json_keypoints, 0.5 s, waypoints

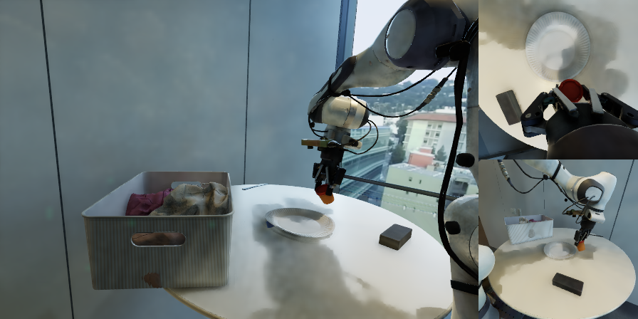R 447 -296 94, 4 23 -97, 93 -37 -5, 58. Camera 35 477 339, 74 -65 -16, -66 -75 3
{"arm": {"points": [442.3, -324.2, 210.5, 410.6, -281.8, 96.0, 482.9, -311.0, 91.8]}}

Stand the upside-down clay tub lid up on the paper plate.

{"arm": {"points": [423.0, -287.1, 187.7, 427.1, -209.9, 93.9, 463.4, -222.0, 93.4]}}
